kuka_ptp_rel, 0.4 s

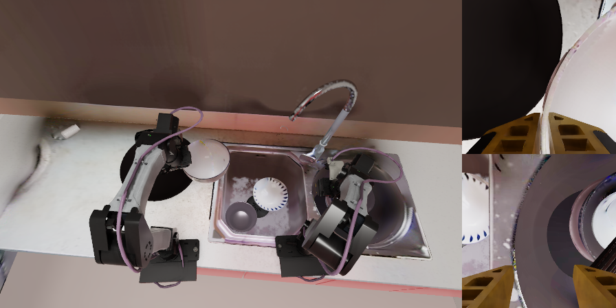R joints -39 65 33 -40 -11 -35, 189 -344 260, 35 -3 -94, -5 -100 2, 45. L joints -7 72 59 -59 5 -18, 262 184 356, 30 -13 -95, 14 -97 18, 5. Camera -163 36 1095, 52 -3 -85, -4 -100 1

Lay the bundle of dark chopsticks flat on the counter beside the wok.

R: PTP_REL {A1 -8.69, A2 13.91, A3 3.55, A4 14.75, A5 3.04, A6 11.55}
R: GRIP(51.8)
L: PTP_REL {A1 -24.41, A2 6.10, A3 1.95, A4 -0.21, A5 -10.85, A6 -26.04}
L: GRIP(0.0)
